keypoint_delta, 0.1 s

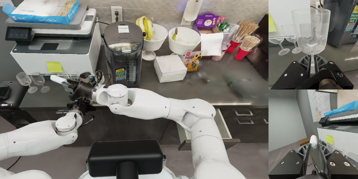R -283 506 428, -92 9 39, 40 20 90, 13. L -236 701 482, 9 37 93, 99 2 -10, 7. Camera 756, 3 79 62, 100 -4 0

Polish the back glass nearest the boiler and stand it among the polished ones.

R500500500505502512495497488 L518510537496499500509500499
